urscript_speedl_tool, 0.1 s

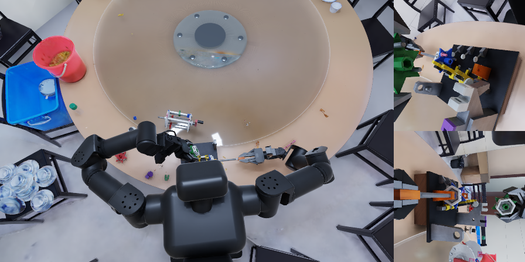R 237 1147 232, -96 25 -10, -10 0 100, 14. L -30 1010 237, 64 77 -1, -30 26 92, 83. Camera 1258, -2 94 33, 100 2 0

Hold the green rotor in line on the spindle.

speedl(in_tool([0.000, 0.000, 0.000, 0.00, 0.00, 0.00]), a=5) # right
rq_move(255) # right
speedl(in_tool([0.027, -0.049, 0.112, -0.24, 0.38, 0.54]), a=5) # left
rq_move(154) # left
